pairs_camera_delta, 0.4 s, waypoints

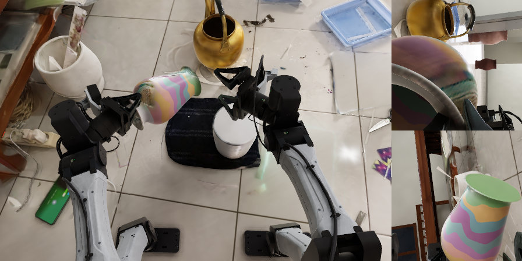R 69 -118 668, -73 -50 47, 17 53 83, 98. L -156 -83 663, 56 -65 52, 19 -51 -84, 11. Camera 861, -7 -40 -91

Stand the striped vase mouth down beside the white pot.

R: position x=+0 y=+0 z=+0 rotation rx=+0.0 ry=+0.0 rz=+0.1 | L: position x=+28 y=-3 z=-25 rotation rx=+5.4 ry=+13.9 rz=-3.9 grip=-11
